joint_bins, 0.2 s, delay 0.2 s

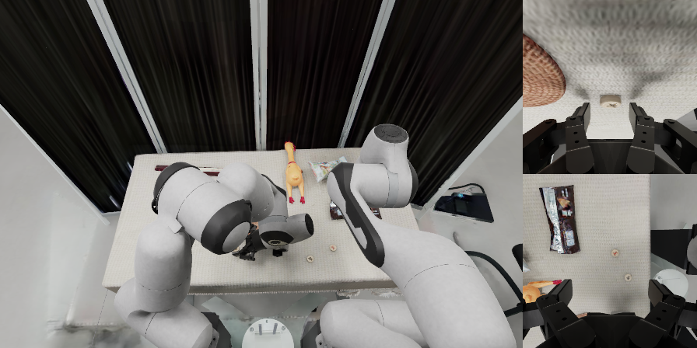R joints 1 -41 0 -153 -1 112 46, 331 -253 309, 0 -2 -100, -100 1 0, 85. L joints -28 23 -14 -141 44 116 -35, 299 120 24, 0 75 -67, -100 0 0, 45. Camera -120 8 1130, 56 3 -83, 4 -100 -1

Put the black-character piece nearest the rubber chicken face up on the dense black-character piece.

128 128 128 128 128 128 128 255 130 124 128 125 128 133 129 136
